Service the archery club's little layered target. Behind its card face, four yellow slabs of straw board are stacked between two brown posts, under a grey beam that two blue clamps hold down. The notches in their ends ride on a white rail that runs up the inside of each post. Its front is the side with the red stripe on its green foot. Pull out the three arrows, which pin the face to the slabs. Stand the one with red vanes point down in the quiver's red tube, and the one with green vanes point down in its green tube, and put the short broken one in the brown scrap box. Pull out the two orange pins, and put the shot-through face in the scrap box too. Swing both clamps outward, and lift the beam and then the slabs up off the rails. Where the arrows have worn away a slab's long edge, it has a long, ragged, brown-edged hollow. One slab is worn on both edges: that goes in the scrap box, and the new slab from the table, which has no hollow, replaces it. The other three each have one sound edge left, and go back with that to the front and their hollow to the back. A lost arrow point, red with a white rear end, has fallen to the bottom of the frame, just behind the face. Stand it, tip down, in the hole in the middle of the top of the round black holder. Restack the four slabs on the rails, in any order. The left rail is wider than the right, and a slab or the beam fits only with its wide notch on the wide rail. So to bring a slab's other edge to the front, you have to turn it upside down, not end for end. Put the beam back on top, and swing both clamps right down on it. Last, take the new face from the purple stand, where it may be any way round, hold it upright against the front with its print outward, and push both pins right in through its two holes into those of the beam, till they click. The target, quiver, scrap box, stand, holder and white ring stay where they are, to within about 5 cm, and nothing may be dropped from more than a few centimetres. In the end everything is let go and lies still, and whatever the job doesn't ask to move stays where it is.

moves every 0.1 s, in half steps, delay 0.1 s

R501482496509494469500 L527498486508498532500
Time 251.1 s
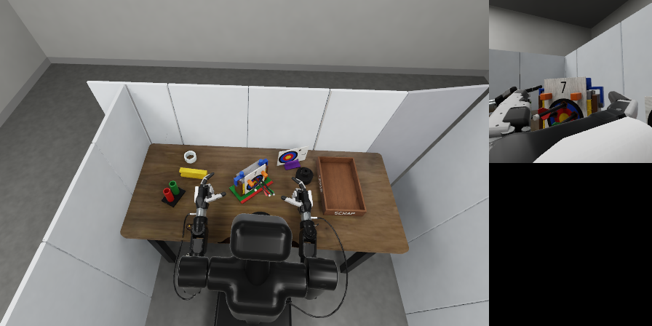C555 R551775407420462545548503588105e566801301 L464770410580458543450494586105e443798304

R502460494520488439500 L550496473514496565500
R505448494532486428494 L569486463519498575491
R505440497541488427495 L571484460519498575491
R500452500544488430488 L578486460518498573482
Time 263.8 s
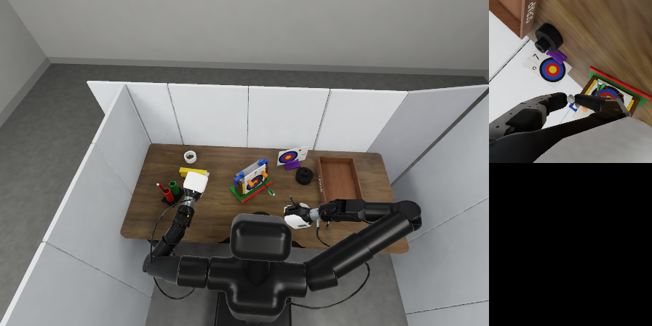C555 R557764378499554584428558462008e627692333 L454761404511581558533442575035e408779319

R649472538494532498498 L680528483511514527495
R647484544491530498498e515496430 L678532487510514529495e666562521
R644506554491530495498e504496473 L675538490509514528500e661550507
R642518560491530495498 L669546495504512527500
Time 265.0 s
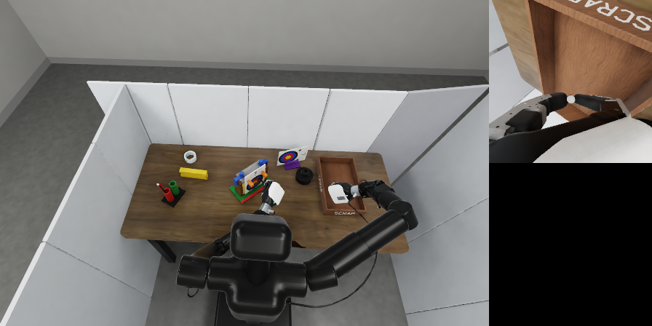C555 R620789410543571556418557491008e627701341 L526786414476565572575466556029e463790337

R505558507 L491510518
R506550502 L495504506
R504530501501500498524 L499498502
R497514503501498498524
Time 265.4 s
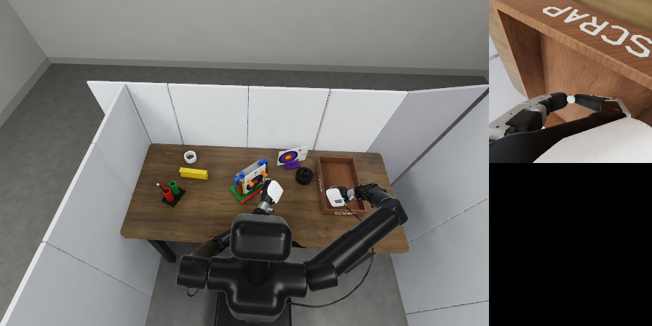C555 R621799408545572553418557492010e625707346 L525787415475564572576466556029e461789339

R499500507503500500513
R502498507503500500505
R501498506
R499498504
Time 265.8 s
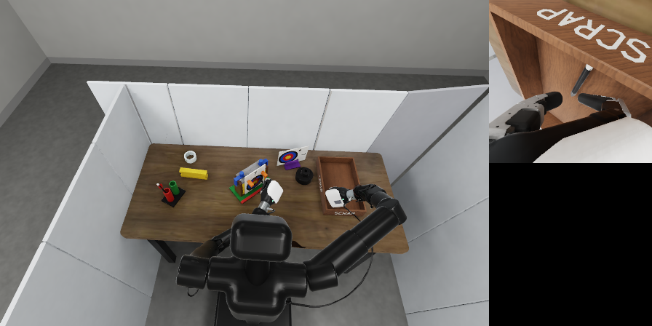C555 R621799409545572554418557492021e625708346 L525787415475564572576466556029e461789339

hold
hold
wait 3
L498506509
L495514516
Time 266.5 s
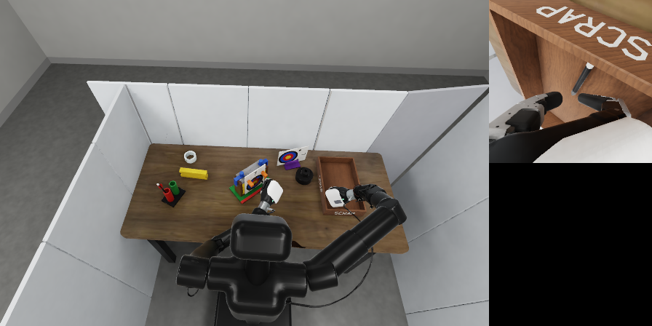C555 R621799409545571554418557492021e624708346 L525787416476565572576466556029e461789339

L493516518
L492514517
L497510507
L499506502
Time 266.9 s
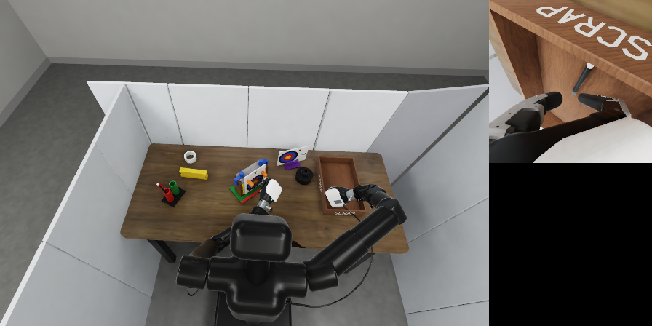C555 R621799409545571554418557492021e624708346 L524790418476565572575466556029e461789339

L501504498500500500474
L501504498500502500474
hold
hold
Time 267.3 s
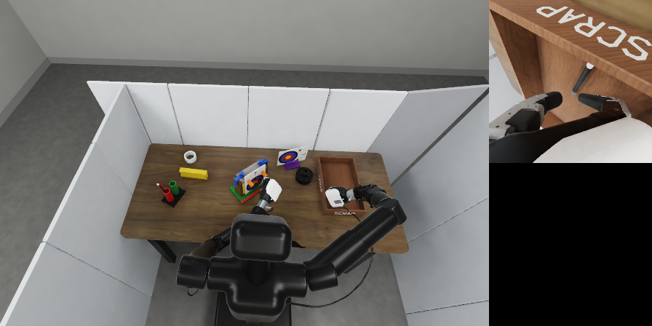C555 R621799409545571554418557492021e624708346 L524790419476564573576466556008e461789340

hold
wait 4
L516498480
L533498459
R490464487 L543500447
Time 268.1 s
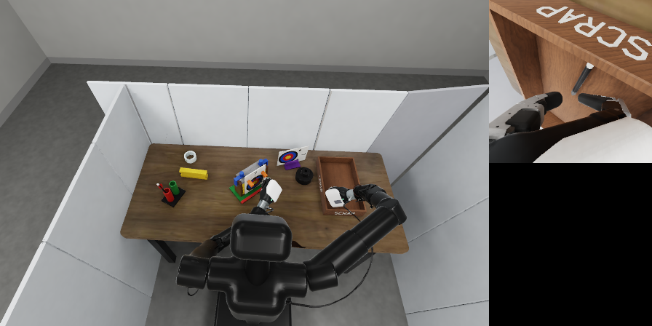C555 R621799409545571554418557492021e625707346 L525790417475564573576466556008e461789339

R479428475499498502500 L547500445
R441404478503482515500 L549500442
R414398489509470528500 L551500436
R382416497508468532505 L581470450505516504496
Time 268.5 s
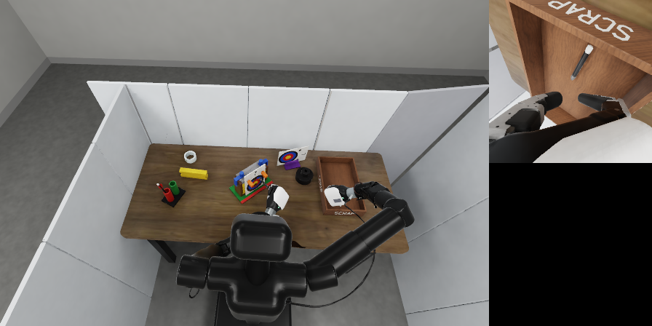C555 R614788406537573557416553486021e626701342 L533789407475563573576466555008e467790335

R366430507506470528505 L606440467510530510496
R358446511504472524506 L554398497511530512496e499452584
R353454513505474522505 L495368516514526508497e459440608
R353462513504476521505 L423366535512514504497
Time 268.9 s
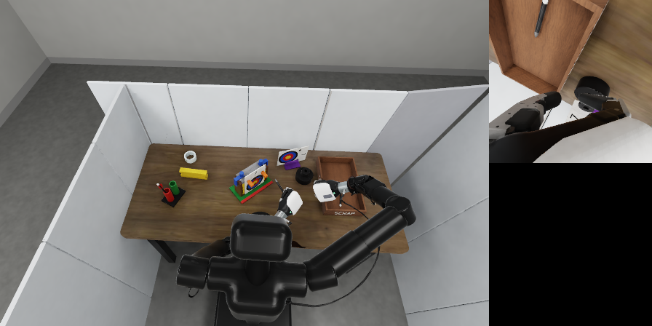C555 R589775407512575565411538473024e624696343 L546779401486561578587470540008e471786341

R357468515502476520505 L388382541504504501497
R357474518502476520505 L366400539498496496497
R357478518502474520505 L359414535494492495497e388438559
R356486520504474521505 L354422534489490494497e378428553
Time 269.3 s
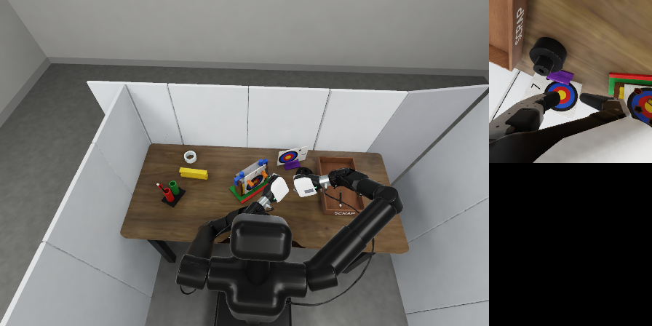C555 R561769411491574567412526460026e616697352 L527761407490564576588471536008e455777354

R355490524502472522505 L350424536488488493497
R364510535503468528500 L346430535485484490497
R368524546503464531500 L342436534482482488497
R416536540501476521500 L339444534477480487497e364414491
